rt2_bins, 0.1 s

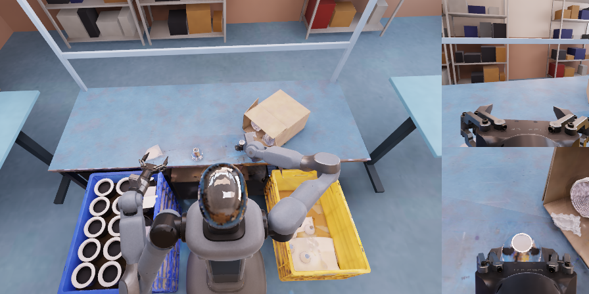R 594 -131 34, 60 15 -78, 25 -97 1, 70. L 421 330 250, 94 -26 -23, -27 -96 -1, 103. Camera -197 -2 1298, 53 0 -85, -3 -100 -2

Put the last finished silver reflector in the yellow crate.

0 112 120 129 128 126 128 101 128 128 128 128 128 128 0
